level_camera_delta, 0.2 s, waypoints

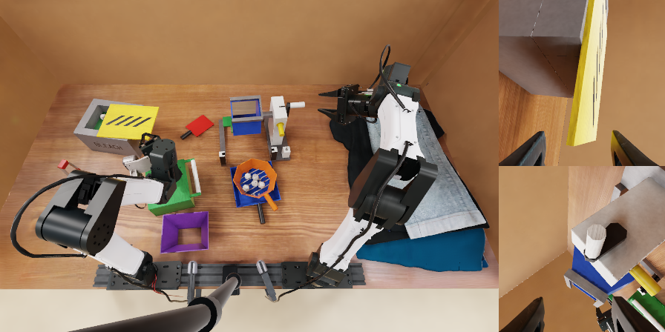R 221 564 507, -70 48 52, 8 78 -62, 43. L -328 678 444, -58 23 78, -13 -97 19, 43. Camera 805, 0 89 46, 100 0 0

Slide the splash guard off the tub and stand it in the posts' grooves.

R500500500500500500501 L495503511499502500501
